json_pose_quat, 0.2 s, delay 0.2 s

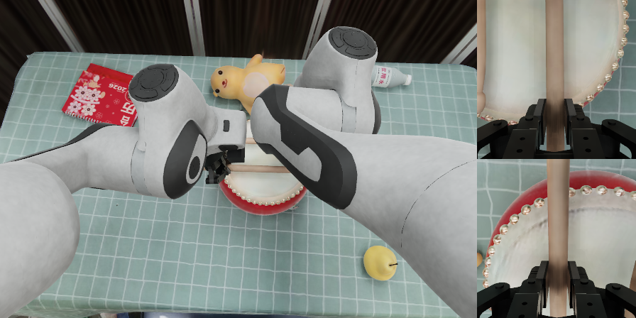R 566 -84 162, -2 14 -99, -100 -7 1, 15. L 489 49 166, 2 -25 -97, -100 -6 0, 15. Camera 247 1 847, 36 3 -93, 9 -100 1
{"right": {"position": [0.566, -0.084, 0.162], "rotation": [0.045, -0.730, 0.680, 0.052], "gripper": 0.015}, "left": {"position": [0.489, 0.049, 0.166], "rotation": [0.085, 0.721, -0.681, 0.093], "gripper": 0.015}}

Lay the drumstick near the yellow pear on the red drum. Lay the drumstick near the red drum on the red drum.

{"right": {"position": [0.565, -0.086, 0.155], "rotation": [0.045, -0.729, 0.681, 0.053], "gripper": 0.041}, "left": {"position": [0.488, 0.049, 0.161], "rotation": [0.083, 0.724, -0.679, 0.089], "gripper": 0.041}}
